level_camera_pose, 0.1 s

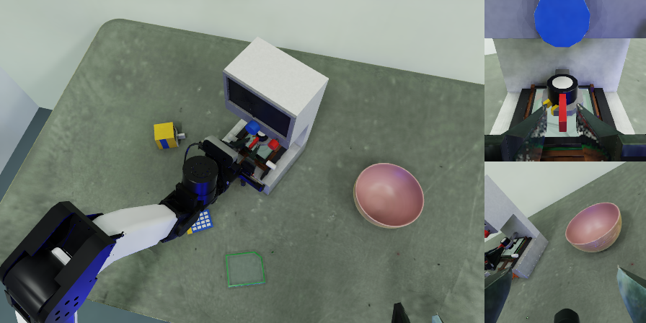R 268 587 6, 0 30 95, 83 54 -17, 88. L 17 683 353, 59 27 76, 79 0 -62, 25. Camera 787, -1 91 42, 100 1 0
R567647251500530595583554483088 L504671338559527576579500438025

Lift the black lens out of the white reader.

L504671338559527576579500438021
